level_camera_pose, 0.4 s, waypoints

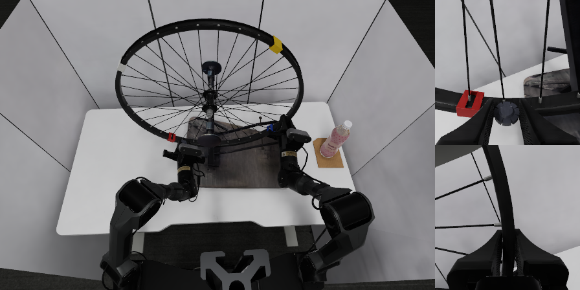R 240 754 541, 4 -11 99, 95 32 0, 13. L -133 895 523, -12 20 97, 90 43 2, 28. Camera 1035, 0 87 50, 100 0 0
R560689385504489599595532500013 L467724381488520597590543502028

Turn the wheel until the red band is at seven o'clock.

R560688385503488599595532502008 L465722374496523597590544493000
